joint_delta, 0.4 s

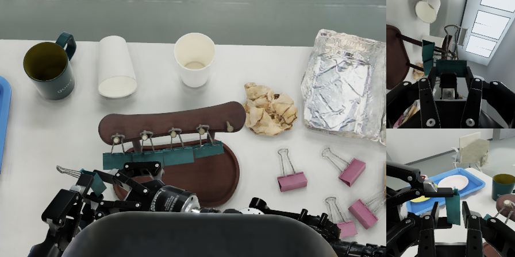R joints 37 -1 7 69 51 11 -1, 300 146 205, 34 91 -26, 91 -39 -18, 39. L joints 19 22 -44 -101 -128 -15 26, 295 151 208, 92 -31 -22, 28 16 95, 50. Camera 48 -13 1149, 35 1 -94, 2 -100 0

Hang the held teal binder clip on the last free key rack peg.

R500500500500500500501461 L501500499500501501499458
